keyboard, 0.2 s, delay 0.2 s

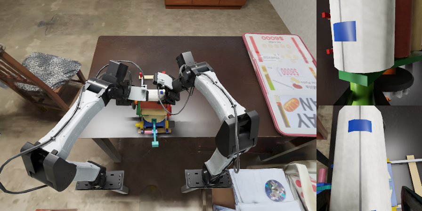R 17 619 423, -70 71 4, 1 -5 100, 73. L -104 612 420, 29 82 48, -1 51 -86, 20. Camera 843, 1 86 51, 100 -2 0

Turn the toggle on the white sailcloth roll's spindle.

R> d12 r15 s1 e2 j2 L> x20
